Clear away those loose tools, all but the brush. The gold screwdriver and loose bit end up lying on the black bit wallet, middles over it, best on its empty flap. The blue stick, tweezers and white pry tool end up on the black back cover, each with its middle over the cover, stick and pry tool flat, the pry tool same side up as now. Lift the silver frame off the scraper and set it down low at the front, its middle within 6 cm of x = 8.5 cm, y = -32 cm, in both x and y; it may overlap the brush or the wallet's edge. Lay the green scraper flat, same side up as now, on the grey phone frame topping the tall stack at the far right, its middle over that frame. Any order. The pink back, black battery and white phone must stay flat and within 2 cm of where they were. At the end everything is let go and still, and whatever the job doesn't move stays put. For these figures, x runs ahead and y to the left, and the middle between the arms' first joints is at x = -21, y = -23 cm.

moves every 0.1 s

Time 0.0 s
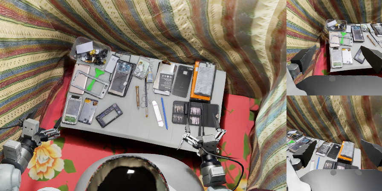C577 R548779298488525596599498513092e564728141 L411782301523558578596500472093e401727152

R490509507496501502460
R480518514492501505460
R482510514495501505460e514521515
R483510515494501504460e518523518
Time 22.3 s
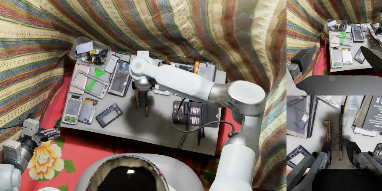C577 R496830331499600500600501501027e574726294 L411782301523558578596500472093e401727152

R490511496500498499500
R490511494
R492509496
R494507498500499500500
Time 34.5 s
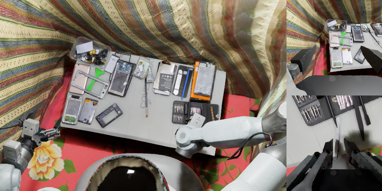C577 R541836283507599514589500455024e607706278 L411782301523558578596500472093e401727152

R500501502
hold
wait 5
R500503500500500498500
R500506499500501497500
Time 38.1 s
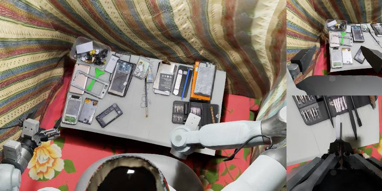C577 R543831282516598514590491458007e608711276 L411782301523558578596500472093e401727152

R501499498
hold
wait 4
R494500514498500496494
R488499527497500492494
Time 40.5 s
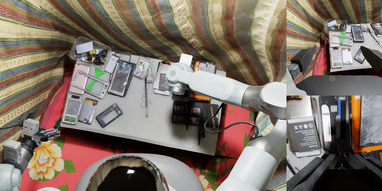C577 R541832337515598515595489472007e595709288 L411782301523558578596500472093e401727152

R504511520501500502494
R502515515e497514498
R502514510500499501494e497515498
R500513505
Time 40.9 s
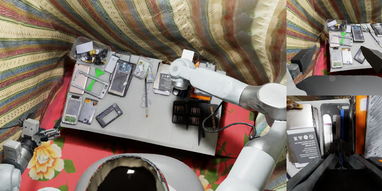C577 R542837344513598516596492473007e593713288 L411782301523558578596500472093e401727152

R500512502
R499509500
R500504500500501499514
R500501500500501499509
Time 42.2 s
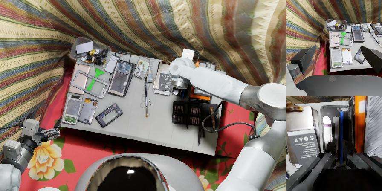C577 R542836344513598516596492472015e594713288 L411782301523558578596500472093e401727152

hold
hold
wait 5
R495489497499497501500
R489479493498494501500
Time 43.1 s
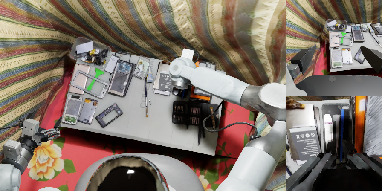C577 R541834343512598515597492475015e594712288 L411782301523558578596500472093e401727152

R478481488498491502500
R469490483497488503500
R469495481496487503500
R469497482496487503500
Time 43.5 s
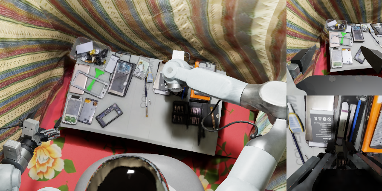C577 R530829337506599512599495491015e593709289 L411782301523558578596500472093e401727152

R469499482496487502500
R469500481496488502500
R468501481495488502500e486506507
R470503482495488501500
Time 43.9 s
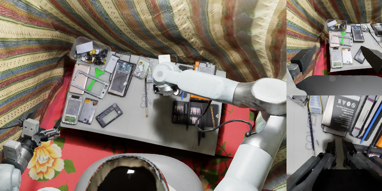C577 R519829330502600507600497507015e589710292 L411782301523558578596500472093e401727152

R472504484496489501500
R482503490498493501500
R488507493498495501500
R490512493498496500500
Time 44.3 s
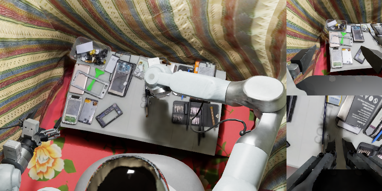C577 R509830325500600503598500520015e584712294 L411782301523558578596500472093e401727152

R491513493499496500500
R493510494499497500500e489498506
R495508495499498500500e489495506
R496506499499498499500
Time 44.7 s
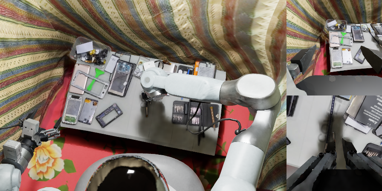C577 R506834323499600501597500524015e580712296 L411782301523558578596500472093e401727152

R497506499
R496506498500498500500
R496507496
R497506496499498500500
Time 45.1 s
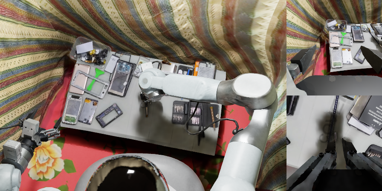C577 R505835322499600501597500526015e578713297 L411782301523558578596500472093e401727152

R498504498e494497503
R500503500e496496503
R501501502
hold
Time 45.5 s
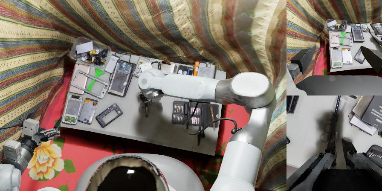C577 R504836322499600500596501527015e577712297 L411782301523558578596500472093e401727152

hold
hold
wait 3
R500503500
R500506500500501500500
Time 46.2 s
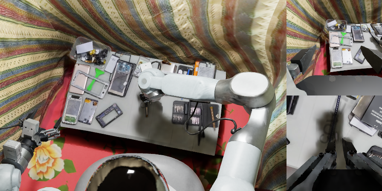C577 R504837322499600500596501527015e577712297 L411782301523558578596500472093e401727152

R500508499
R500509499
R500508499500501499500
R501508499
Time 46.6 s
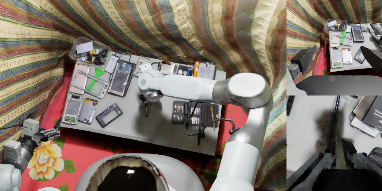C577 R504840322500600500597500526015e576714297 L411782301523558578596500472093e401727152

R500507499499501500500
R501507499
R501506499
R500506499e496499502
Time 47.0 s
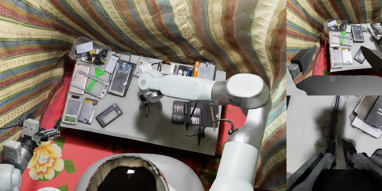C577 R504842322500600500597500525015e575715297 L411782301523558578596500472093e401727152

R500506499e496499502
R501505501
R500500500
hold
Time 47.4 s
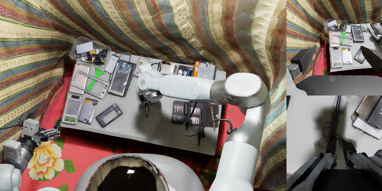C577 R504842322500600500597500525014e574715298 L411782301523558578596500472093e401727152

hold
hold
R500502499500500500485
R500503500500500500485
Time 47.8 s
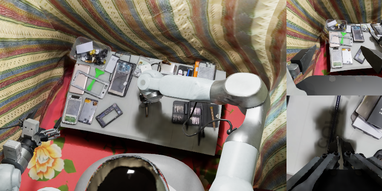C577 R504843322500600500597500525008e574715298 L411782301523558578596500472093e401727152

R500503500500500500492
R500502500
R500494499
R500487499
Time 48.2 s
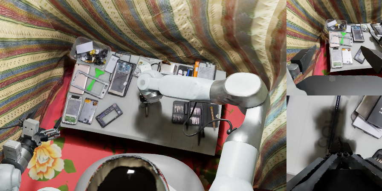C577 R504842322500600499597500525003e574714298 L411782301523558578596500472093e401727152

R499474500
R499465501
R498466502
R498472501
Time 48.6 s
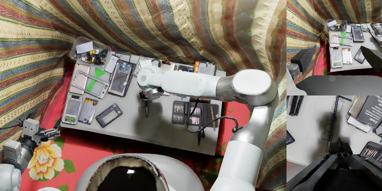C577 R504830322500600500597500524003e577707298 L411782301523558578596500472093e401727152

R498485499
R498494500
hold
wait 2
R503500499e502498500
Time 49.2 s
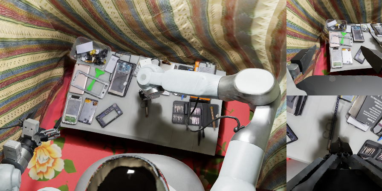C577 R504827322500600500597500525003e578705298 L411782301523558578596500472093e401727152

R511503499e504492500
R523507498501499499498e506484500
R536509498e508477499
R546510495501500498498e511472498
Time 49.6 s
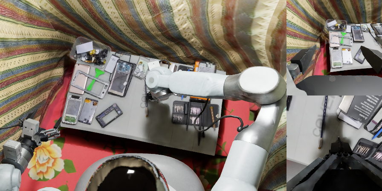C577 R511829321500600500597500526003e580700298 L411782301523558578596500472093e401727152

R556509494501501497498e512468496
R562508490501501497498e512465494
R567505488500502498498e513463492
R568501484499503499498e514463490
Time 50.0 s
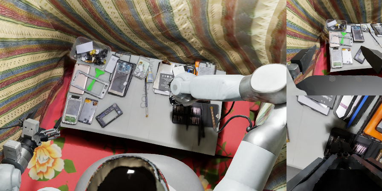C577 R538833317502600501597498523003e586684295 L411782301523558578596500472093e401727152

R567497482500504499498e513465488
R561495479499505500498e512468487
R553494478498505501498e511473487
R543493482499504501498e509478489
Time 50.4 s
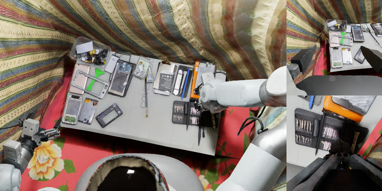C577 R561831310500600500599500516003e590672291 L411782301523558578596500472093e401727152

R531494485500503501498e506483491
R518496490e504490494
R508498494e502496498
R501499498
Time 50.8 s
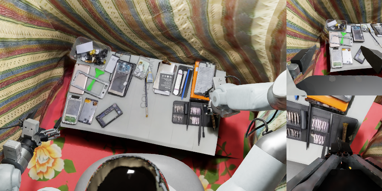C577 R567829307500600500599500514003e592669289 L411782301523558578596500472093e401727152

hold
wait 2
R500512500
R500522500499501500498
R500518500
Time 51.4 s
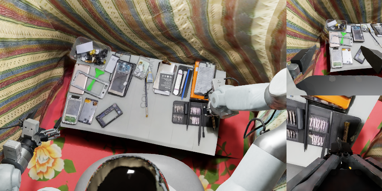C577 R567834306500600499599500514003e591672290 L411782301523558578596500472093e401727152

R500514503
R499515503
R500512500
R500509501
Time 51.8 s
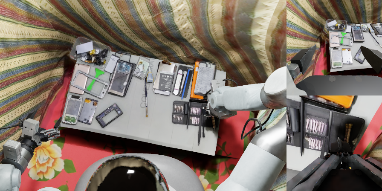C577 R567839306500600499599500513003e590676292 L411782301523558578596500472093e401727152

R500508502
R499507502
R499505502
R499503502501500500514
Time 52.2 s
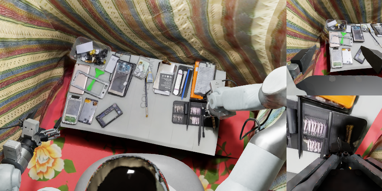C577 R567841306500600500599500513003e590679292 L411782301523558578596500472093e401727152

R500501501501500500509
R500500500500500500506
hold
hold
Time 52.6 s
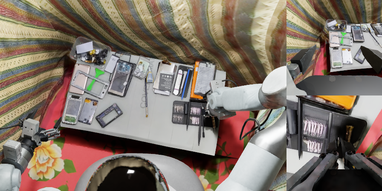C577 R567841306500600500599500514011e590678292 L411782301523558578596500472093e401727152

hold
R500492500
R500484500
R500488501
R500496499
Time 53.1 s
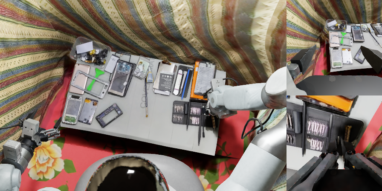C577 R567837307500600500599500513011e590675291 L411782301523558578596500472093e401727152

R501500498
hold
hold
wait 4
R500487500 L503508507499496496460
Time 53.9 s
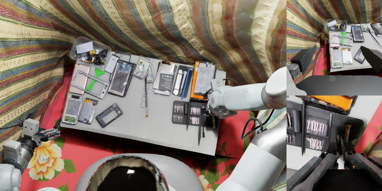C577 R567837306500600500599500513011e590674291 L411782302523558578596499473089e401728153

R500474499499499500500 L506516514497491492460
R504468493495495498534 L509521516496490490460
R509469486492492497534 L510521517495491491460e490518518
R508475488493492497525 L508519514496493493472e483509517
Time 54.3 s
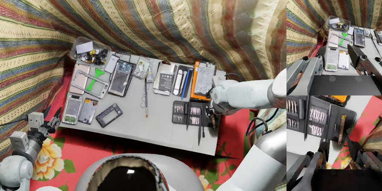C577 R570825302503600492598499521040e590664288 L414790308519561577598485487036e401738159

R513483482493493496508 L509519513495494495484
R517489474491491496500 L509522515494492494495
R516492476492492497500 L510516515496493494500e493517519
R515494479493493496500e482491507 L510520515494491493500e491517523
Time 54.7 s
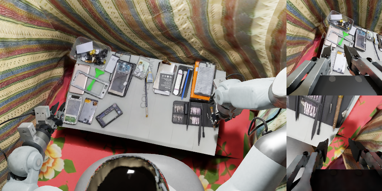C577 R576820293509598481595497532044e587660288 L418798314515565574597477500025e399746167

R516495476493493496500e477492509 L511526518492490493500
R511497484495495497500 L510516513495495495500
R509497488497497498500 L509516513494494495500e488511524
R508497489497496498500 L509523516491490494500e485515534
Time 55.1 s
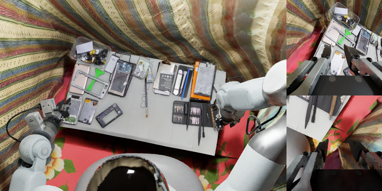C577 R581819287515596476592496538044e582658290 L421807319512572569594469515025e398754178

R505498491498498499500 L514526520489490493500
R500500497e490498504 L514527520488490493500
Re489498505 L514525520487491493500e497521549
L514525518486492493500e496518551
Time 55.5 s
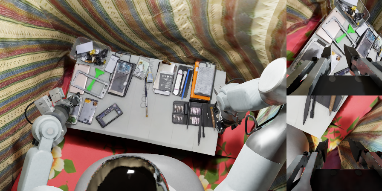C577 R581819285515596475592496539044e580657291 L427816326512581558587464533025e397763194

L511523517485494496500
L513523515484495495500
L514521514483496495500e498507555
L511521512482497497500e494501556
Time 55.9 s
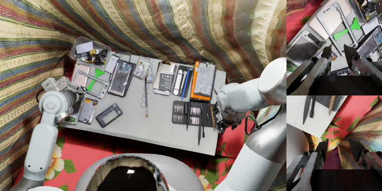C577 R582819285515596475592496539044e579657291 L433826332515593535581469549025e399769218

L509518509484494499500
L509516506486491500500
L508510502491495499500e493494526
L505507502493492500500e487491522
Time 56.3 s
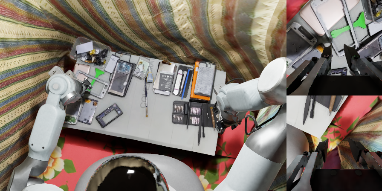C577 R581819285515596475592496539044e579657291 L438831334514597521576476560025e400770232

L499509500491487503500
L509509498490486501500
L507507497492486501500e482484527
L500504499495492502500e478483520
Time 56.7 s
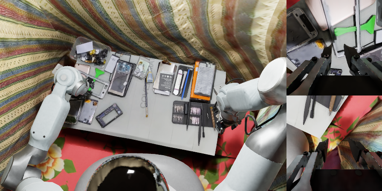C577 R581819285515596475592496539044e579657291 L439834333508599510562487578025e397766243

L499504498495493503500
L502505497494489503500
L501504497495490503500
L498504497495489504500
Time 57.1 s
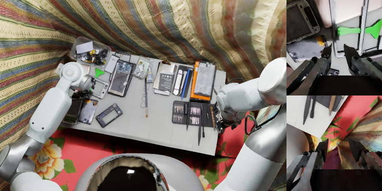C577 R581819285515596475592496539044e579657291 L440835332504600504552494585025e393761249

L499505496494486505500
L499503498497492504500
L498501500
L498501499
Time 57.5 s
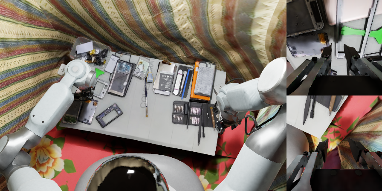C577 R581819285515596475592496539044e579657291 L440836331500600500541500591025e390756256

hold
hold
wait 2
L500503500
L500506500
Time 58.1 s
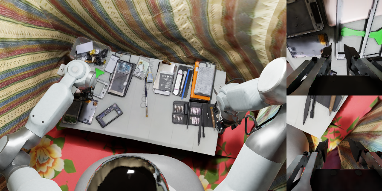C577 R581819285515596475592496539044e579657291 L439837331499600500541500591025e390756256

L500507500e493490507
L501507500e490487510
L497506501
L499507500
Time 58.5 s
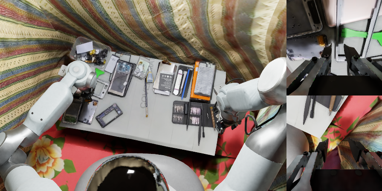C577 R581819285515596475592496539044e579657291 L439840331499600500541500591025e388753258

L500505500499499499500
L501505500e493488509
L501505500e491486511
L496504501
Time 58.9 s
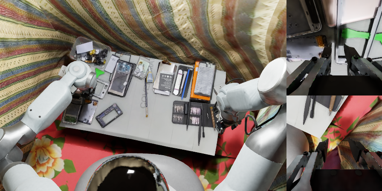C577 R581819285515596475592496539044e579657291 L439842331500600500541500591025e386750260

L499505500
L500505500
L500500500
hold
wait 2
